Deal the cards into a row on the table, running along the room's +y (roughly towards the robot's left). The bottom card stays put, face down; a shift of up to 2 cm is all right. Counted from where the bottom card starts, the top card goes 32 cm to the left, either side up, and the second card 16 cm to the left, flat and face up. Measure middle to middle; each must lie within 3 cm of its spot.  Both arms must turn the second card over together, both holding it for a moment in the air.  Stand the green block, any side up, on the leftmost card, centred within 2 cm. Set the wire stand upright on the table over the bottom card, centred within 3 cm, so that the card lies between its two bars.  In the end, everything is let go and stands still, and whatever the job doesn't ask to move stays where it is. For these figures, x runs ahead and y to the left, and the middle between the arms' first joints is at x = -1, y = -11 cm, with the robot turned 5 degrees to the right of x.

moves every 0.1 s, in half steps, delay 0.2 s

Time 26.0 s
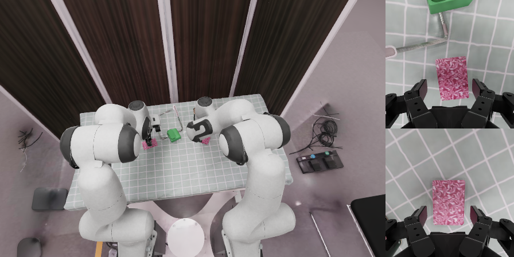C559 R514791410500600500466500406066e547648333 L436786403501600500523500403068e435642321

R491514514 L529394493498588504494
R491510517 L545414497498590504494
R492508515 L572442508500590506495
R491508514 L591462515500590506500
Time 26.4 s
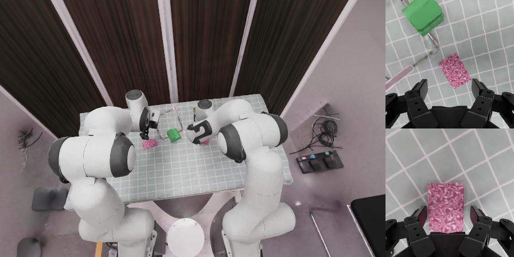C559 R514795409500600499465499406066e547650335 L439768404502600501481501402065e435636310

R492508512 L605482521498588507500
R492510512 L611492527498588507500
R492510512 L596514529498580507500
R492510512 L581534530498570507500
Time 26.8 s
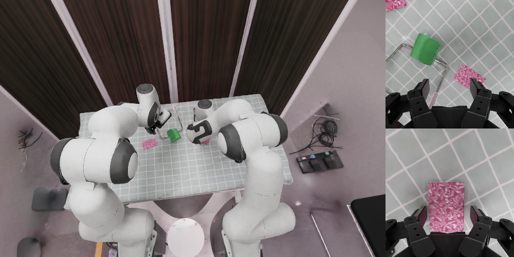C559 R513795410500600499465499406066e547650335 L454761407503600501439503421062e437635308

R492510512 L547560522495546507500
R492510512 L522576518495526507500
R494508511 L503572516498512507500
R494508508 L495558515503508506500
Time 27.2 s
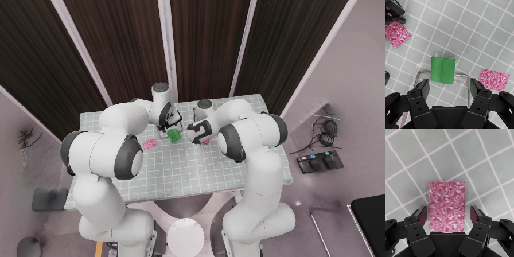C559 R513795410500600500465500406066e546651336 L468764409503600500417502444062e440637313

R498504504 L494536514503504506500
L492518512504504504500
L492506512504502504500
L491502514505502506500
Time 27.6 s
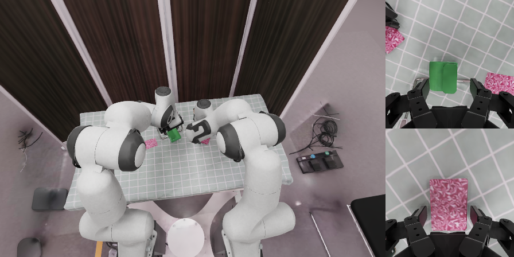C559 R512796411500600500464500407066e546652337 L469772409502600498416501446062e440640319

L491502511505502506500
L490504509504502504500
L491504508503502506500
L491504508503502506500
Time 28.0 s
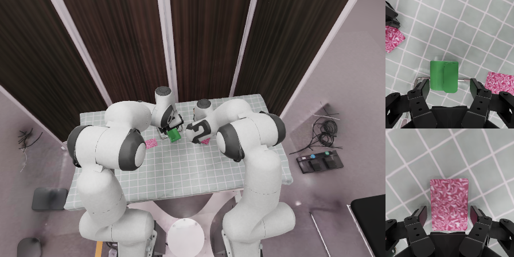C559 R513796411500600500464500407066e546652337 L469772410503600498415501447062e440641319

L491504508503502506500
L490506507503502506500
L490506507503502506500
L491506505503502506500
L493504507
L494504505
L494504505
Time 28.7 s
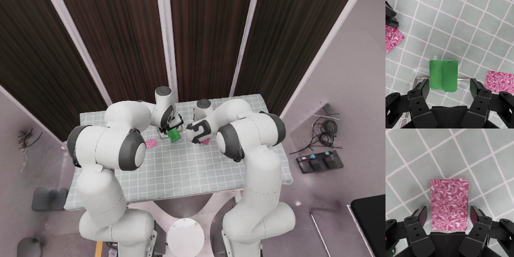C559 R512796411500600500464500407066e546652337 L469772410502600498415501447062e440641319

L494504505
L494504505
L494504505
L497504506
L498504504
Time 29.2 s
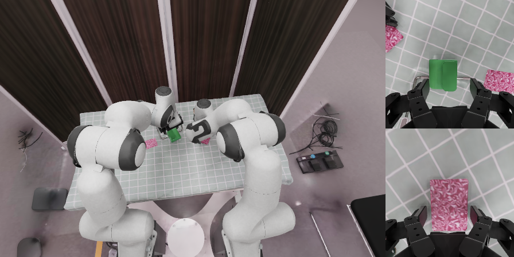C559 R513796411500600499464499407066e546652337 L468772410501600499414500448062e440641319

L500504503
hold
hold
hold
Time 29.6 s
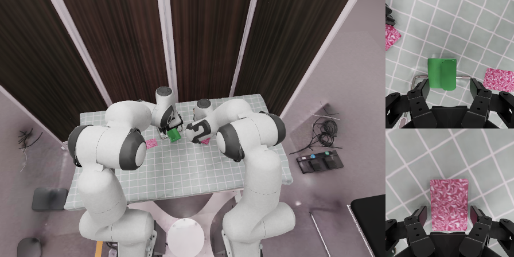C559 R513796411500600499464499407066e546652337 L468773411500600499414499448062e440641320

hold
hold
hold
hold
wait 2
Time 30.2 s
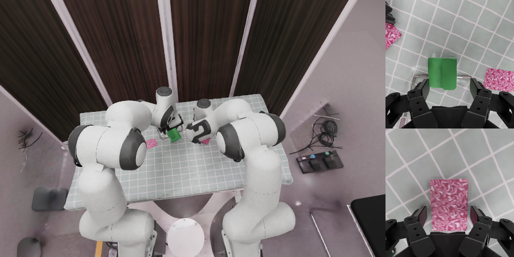C559 R513796411500600499464499407066e546652337 L468773411500600499415499448062e440641320

L501512499500500500493
L503524497500500500493
L504540496500502500495
L505552493
L505548493
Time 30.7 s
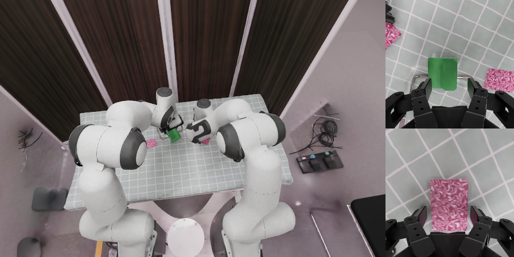C559 R513796411500600499464499407066e546652337 L468775411500600500415500448055e440642321

L502540493
L500528494
L499520496
L497510497
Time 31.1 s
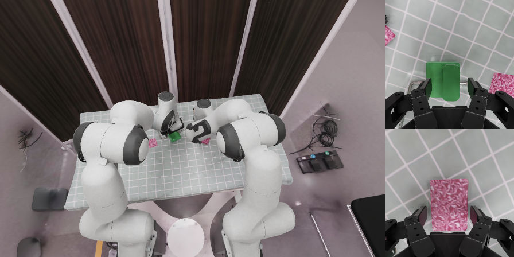C559 R513796411500600499464499407066e546652337 L469782410500600499414499448055e441644325

L499504499
hold
hold
hold
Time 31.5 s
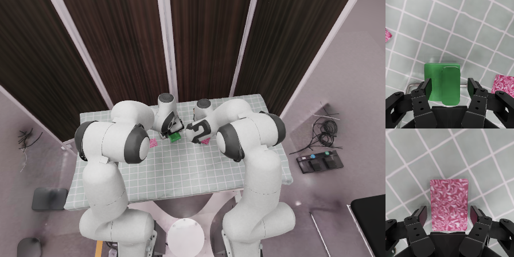C559 R513796411500600499464499407066e546652337 L469784410500600500414499448055e441645326

hold
hold
hold
hold
hold
hold
hold
hold
R499502499
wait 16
R500502500501500501483 L500500500500500500460
R500502500501500501483 L500500500500500500460
R500502500501500501488 L500500500500500500460
L500500500500500500460
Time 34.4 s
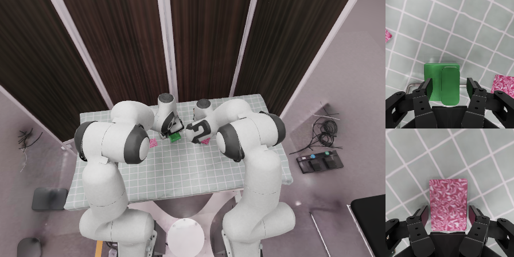C559 R512796411500600499464499407057e546652337 L469783410500600500414500448048e441645326

L500500500500500500466
L500500500500500500475
L500502500500500500476
L500500500500500500476
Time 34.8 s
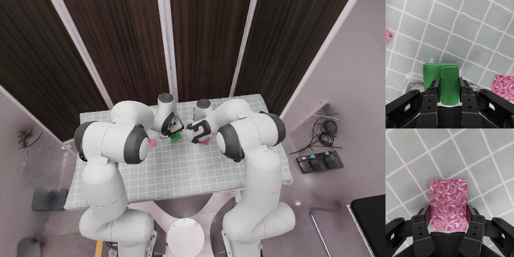C559 R512796411500600499464499407052e546652337 L469783410500600500414500448024e441645326

hold
hold
hold
hold
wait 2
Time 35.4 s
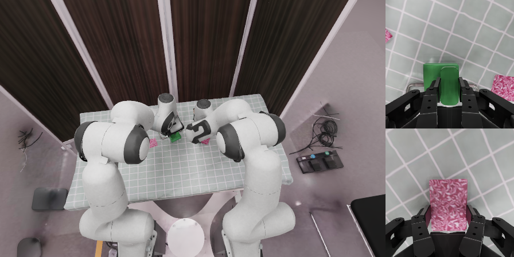C559 R512796411500600500464500407052e546652337 L468783410500600500414500448024e441645326

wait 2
R501486501 L500486500
R501468501 L500472500
R494444500501498510500 L500436500497500497490
R489420497500496518500 L500404497494500497490
R481408491503492533500 L488368487490500495490
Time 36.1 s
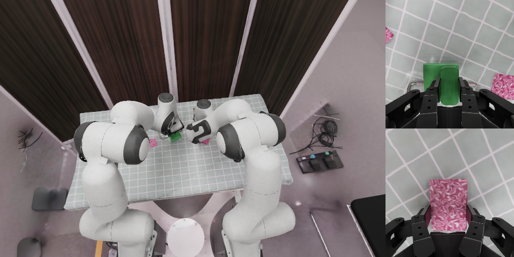C559 R512796411500600500464500407052e546651336 L468782411500600501414500448024e441644324

R479404486505488541500 L481342482486502491490
R478408482508484547500 L435370464485502489490
R478416479508484547500 L395408449484504488490
R477420478509484549500 L362456434484504488490
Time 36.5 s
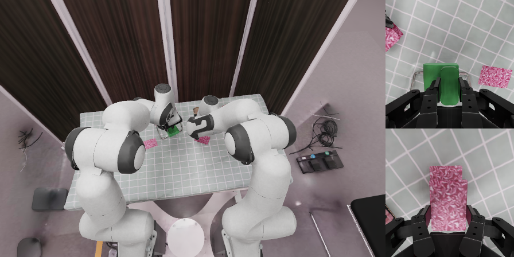C559 R508785411483599501466495406052e552647332 L465765410500600499415499447024e439639315

R474422480509484549500 L347488423484504488490
R471424480510482550500 L351518425485502487490
R468422480507482550500 L363532429484502485490
R464422478507480553500 L420572456488504487490
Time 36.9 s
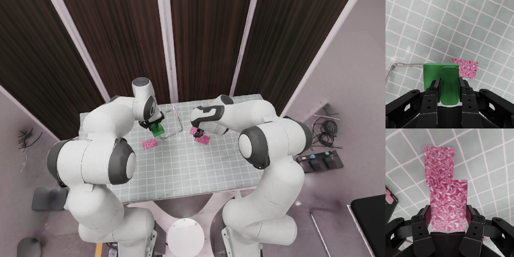C559 R504775410458591504473492404052e561642326 L443757403502600493415498447024e435634306

R463418480507480553500 L472606484492504488490
R460416482509480554500 L515620511496504490490
R457414482509480554500 L536626524498504491490
R457412485510482556500 L533606527498504491490
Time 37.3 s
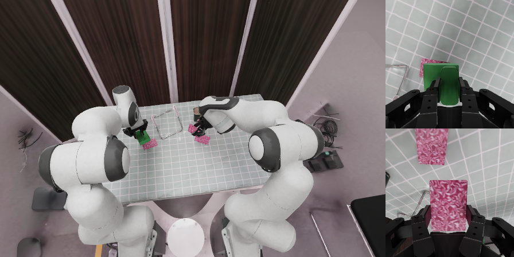C559 R501766407437578503482489402052e567641323 L427766396504599488415497447024e432634306

R454410488511482557500 L527582527498502491490
R455408492513482559500 L521554527499502493490
R455406495512482562500 L517534528499500493490
R452406498512484562500 L517520525500500494490
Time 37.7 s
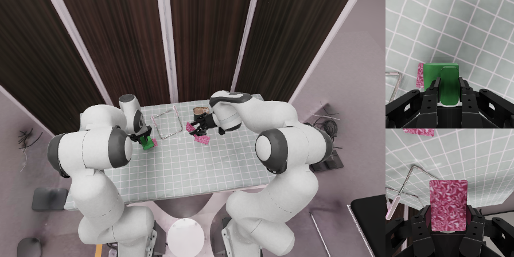C559 R497757404420560500491488401052e572640321 L429780396505599487414497448024e430639316

R452406500512486564500 L516512523500500494490
R453406502511486566500 L516510521
R455404503512486567500 L515510519
R459408505512486564500 L513510518
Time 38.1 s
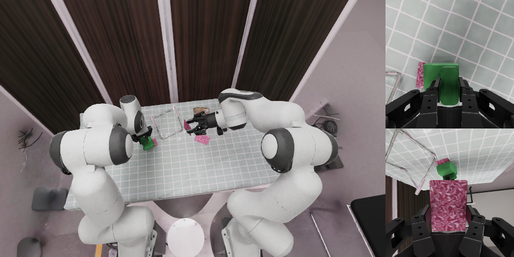C559 R492747401408539495501491400052e577642322 L430782397505599487414498448024e430640319

R461410508512488562500 L515510516500500494490
R470424511509492551500 L513510515
R477434513508494541500 L511508512
R484448515507498531500 L508506509
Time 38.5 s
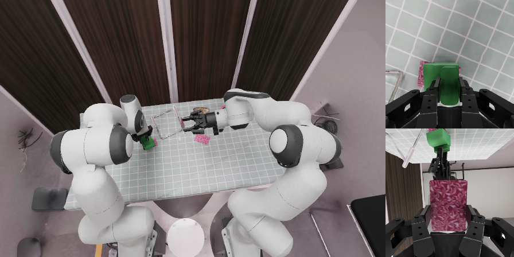C559 R487738399402515490510495401052e583646326 L430783398506599487415498448024e430641319

R488456514507498523500 L507504507
R491460514506500519500 L507504505
R492462512506500516500 L507502505
R494464511505500514500 L506502503
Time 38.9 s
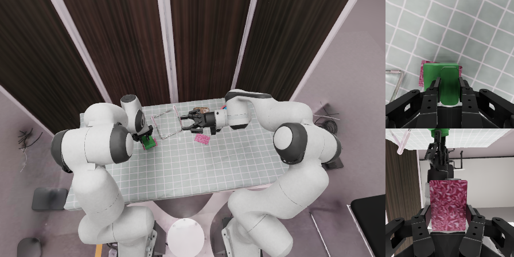C559 R486735399401506489511497401052e587650328 L431783399506599487415498448024e430641320

R494464511505500514500 L504502504
R494466511505500514500 L504502504
R494466511505500514500 L504502504
R494466511505500514500 L503502503
R494466511505500514500 L503502503
R494466511505500514500 L503502503
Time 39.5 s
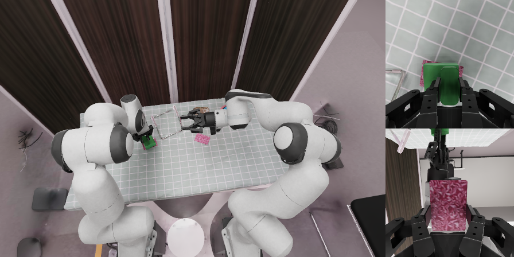C559 R485735400401506489511497401052e587650328 L431783399506599487415499448024e430641320

R495472510505500512500
R498482507504500507500
R500492503
R500496500
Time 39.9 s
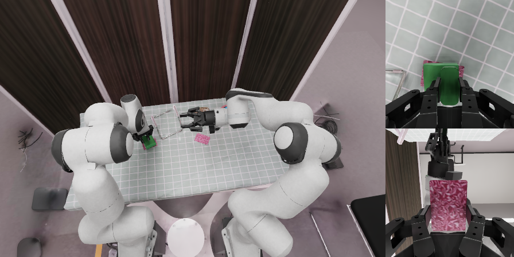C559 R485732401401501489511499401052e587650329 L431783399507599487415499448024e430641321

hold
hold
hold
hold
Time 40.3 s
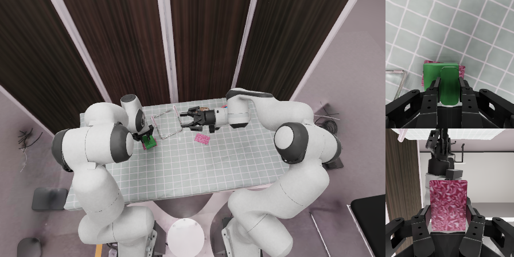C559 R485731401401500489511500401052e588650329 L432784400507599487414500448024e430641321

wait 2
L499500499500500500534
L499500499500500500534
L499500499500500500534
L499500499500500500527
L500500497500500500518
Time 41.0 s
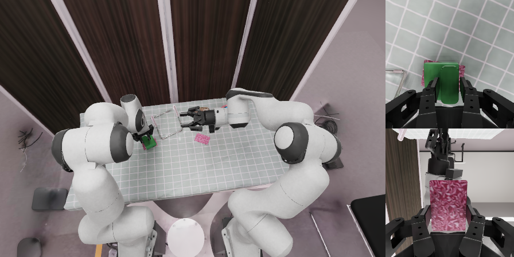C559 R485731401401500489511500401052e588650329 L432784400507599487414500448036e430641321

L501500499500500500509
hold
hold
hold
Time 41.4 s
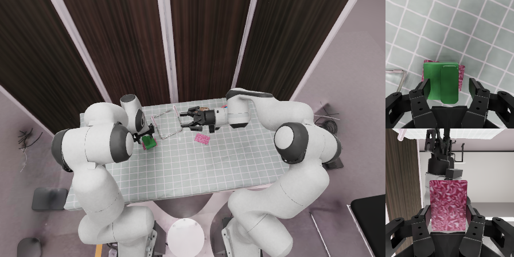C559 R485731401401500489511500401052e588650329 L432784400507599487414500448059e430641321

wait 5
L500484497
L501468499
L511438498497496494527
L521410497493492490527
L533400492483480469524
L539400489474468453516
L543412488469462439507
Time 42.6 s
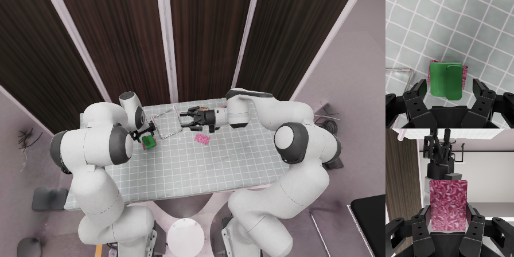C559 R485731401401500489511500401052e588650329 L434778400512598486416503445074e430640319

L546424491466458436500
L551432494465456432500
L560438497465456432500
L565442500464458430500
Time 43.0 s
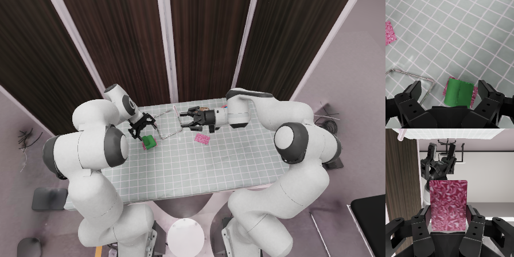C559 R485731401401500489511500401052e588650329 L441765399544587479433517428085e427639316

L566444502464458430500
L564442502462458432500
L564440502461456430500
L565436500461456430500
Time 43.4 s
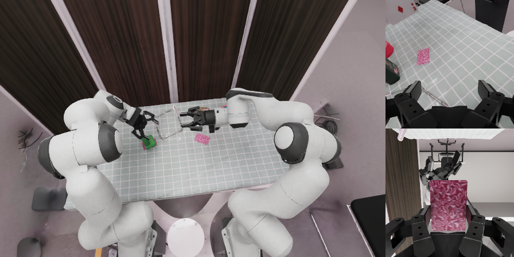C559 R485731401401500489511500401052e588650329 L450756399576562482460524411085e422641318

L568436495461456430500
L570440491460458431500
L571444487458458430500
L581454489467470446500
